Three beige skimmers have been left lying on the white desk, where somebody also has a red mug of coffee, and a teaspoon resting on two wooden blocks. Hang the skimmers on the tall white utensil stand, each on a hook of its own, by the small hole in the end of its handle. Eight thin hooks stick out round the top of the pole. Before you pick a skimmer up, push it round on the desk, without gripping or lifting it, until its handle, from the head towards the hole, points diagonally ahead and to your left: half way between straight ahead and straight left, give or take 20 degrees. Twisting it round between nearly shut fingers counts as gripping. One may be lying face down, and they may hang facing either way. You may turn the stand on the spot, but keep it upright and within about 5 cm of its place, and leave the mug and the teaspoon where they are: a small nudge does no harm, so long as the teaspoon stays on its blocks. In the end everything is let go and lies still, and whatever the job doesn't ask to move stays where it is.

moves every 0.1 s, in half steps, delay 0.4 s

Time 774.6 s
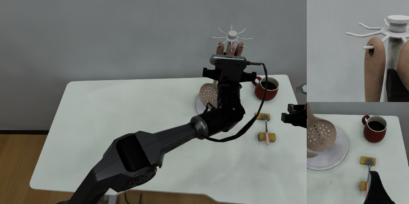C556 R577636325505566575600499494037 L539627370524507597597501476024

L502500504514500497490
L500502504516500497490
L500504502512500499515
L498504500506500500515
L498504498504500500512
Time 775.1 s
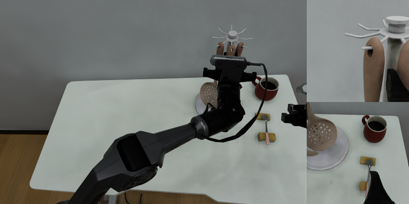C556 R577636325505566575600499494037 L539627371524503597597500476024

L496506498
L496508500
L496508500
L494506500
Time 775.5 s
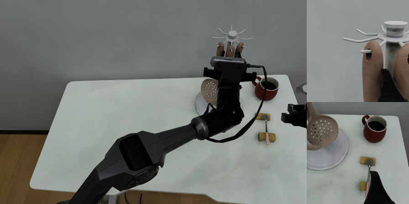C556 R577636325505566575600499494037 L540626371525498597597501475038

L496506500
L495504480
L491500463
L487496429500500500509
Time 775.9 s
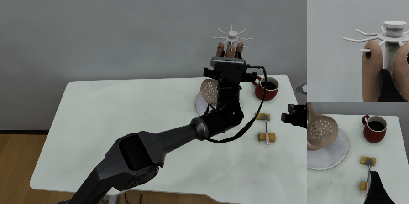C556 R577636325505566575600499494037 L539626371525498597597501475038

L489486403502500498509
L488480393502502496518
L488482393502502496514
L490484417502502496512
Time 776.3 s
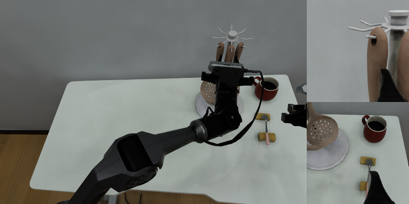C556 R577636325505566575600499494037 L537629367524499597597503476042

L492486440502500496506
L494490468
L495492484
L497492492
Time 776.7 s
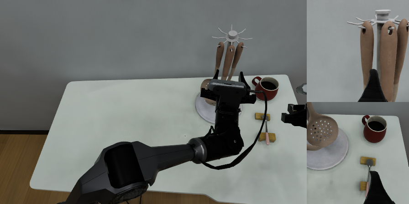C556 R577636325505566575600499494037 L535628350525498597597503476062

L500492494
L500492494
L500492494
L500494494
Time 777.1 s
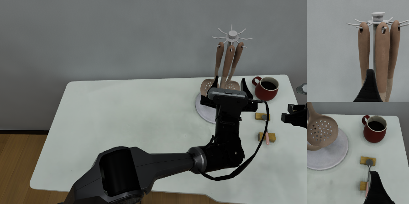C556 R577636325505566575600499494037 L534627347524497597597503476064

L500496496
hold
hold
hold
hold
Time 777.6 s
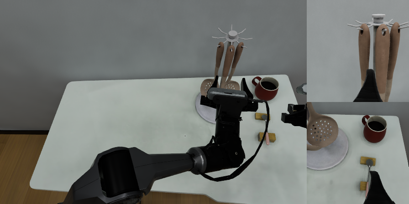C556 R577636325505566575600499494037 L534626346524497597597501476064

hold
hold
hold
hold
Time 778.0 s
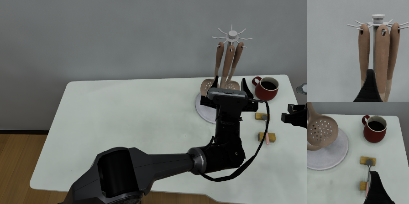C556 R577636325505566575600499494037 L534626346524497597597501476064

hold
hold
hold
hold
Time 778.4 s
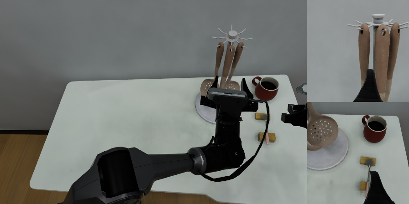C556 R577636325505566575600499494037 L534626346524497597597501476064

hold
hold
hold
hold
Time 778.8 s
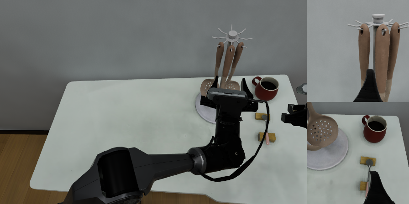C556 R577636325505566575600499494037 L534626346524497597597501476064

done
